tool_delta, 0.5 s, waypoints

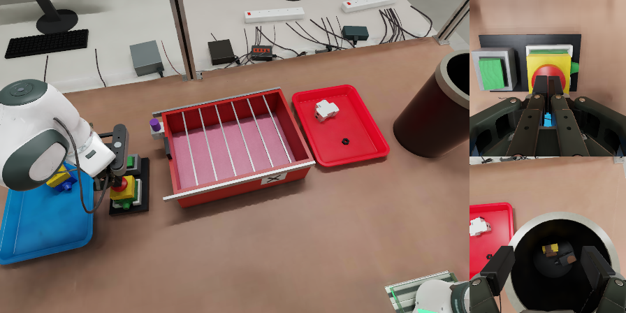R 657 431 559, -5 86 50, 99 0 11, 82. L -341 664 289, 1 100 1, 14 0 -99, 0. Camera 790, -1 88 48, 100 1 0

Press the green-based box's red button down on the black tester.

R500500500500500500501 L492502489500533499565
